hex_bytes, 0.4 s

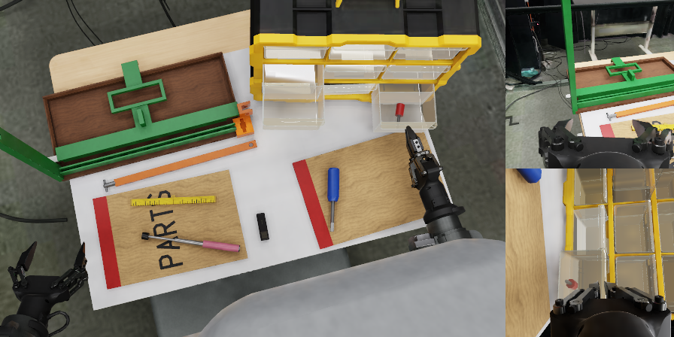R 318 1099 315, -25 14 96, -3 -99 13, 11. L -353 1027 80, 4 58 81, 100 -3 -2, 89. Camera 1197, 0 98 21, 100 0 0

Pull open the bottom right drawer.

8237EC76F800800800FFF800800800800800800000
